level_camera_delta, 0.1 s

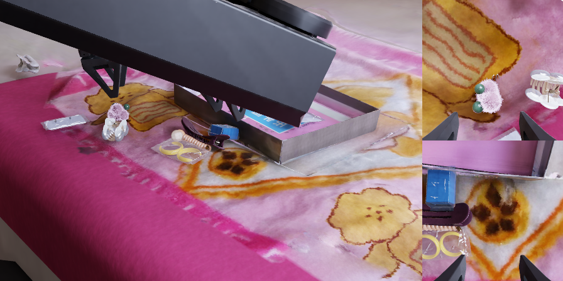R 26 385 876, 14 98 13, 68 0 -73, 44. L -171 415 1045, 19 98 -2, -9 0 -100, 51. Camera 491, 0 45 89, 100 0 0

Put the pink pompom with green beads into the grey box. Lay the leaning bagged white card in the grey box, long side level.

R502496501501500499499 L502521500500499503501
